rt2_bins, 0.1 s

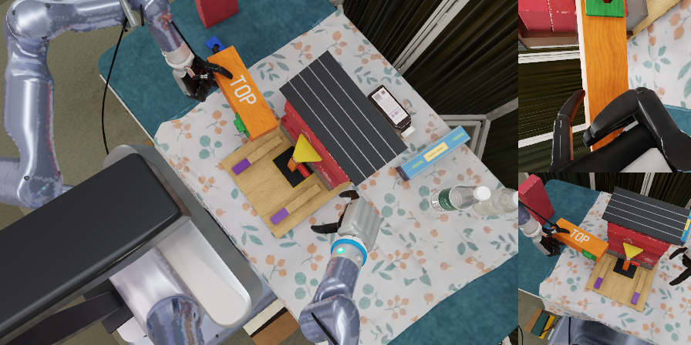R 402 -137 242, -25 67 -70, 97 13 -22, 93, tips -35 39 129, -36 147 138, -33 84 80, -50 84 71, -68 90 65. L 422 277 160, 86 -36 -36, -31 17 -93, 49, tips 47 57 130, 50 126 138, 39 83 80, 54 85 69, 70 91 59. Camera 247 -77 1108, 10 12 -99, 78 -62 0

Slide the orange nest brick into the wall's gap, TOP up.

0 132 124 119 137 128 130 0 128 128 128 128 128 128 128 128 128 128 128 128 128 128 128 135 136 124 127 126 132 255 128 128 128 128 128 128 128 128 128 128 128 128 128 128 128
